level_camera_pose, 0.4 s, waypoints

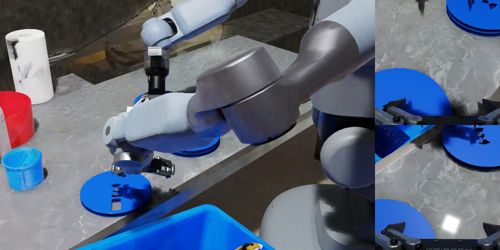R -88 695 1164, 0 80 -61, -100 1 1, 103. L -102 699 965, 3 78 63, 100 0 -4, 103. Camera 742, 0 50 87, 100 0 0
R478674541500580439400501501103 L474675491503578563600500496103

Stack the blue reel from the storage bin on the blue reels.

R464678519494578437400500509103 L457677469507577563599500489103
